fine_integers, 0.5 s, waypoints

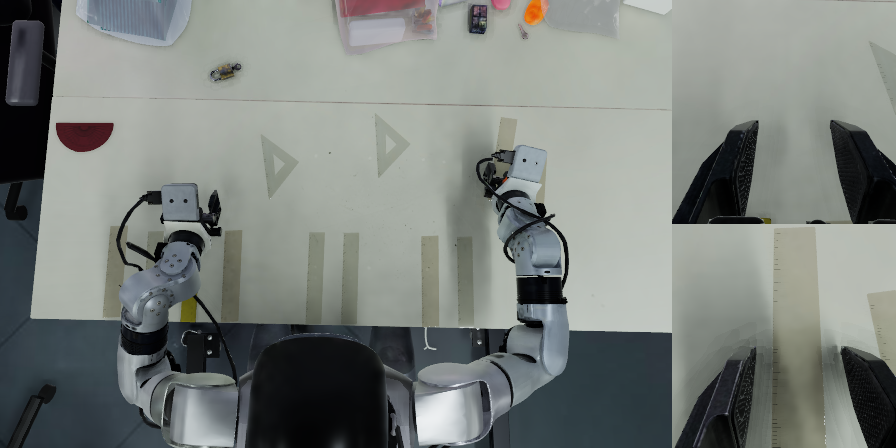R 344 -324 17, 70 -16 -70, -22 -98 0, 48. L 294 201 69, 77 -2 -63, -2 -100 0, 41. Camera 135 -2 857, 14 -2 -99, -2 -100 2
34400,-32385,1719,27982,-3113,11808,4801,29353,20099,6857,28292,-232,13419,4145

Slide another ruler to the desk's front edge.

35744,-32554,3174,27634,-3147,12508,4800,29365,20103,6874,28293,-226,13413,4200
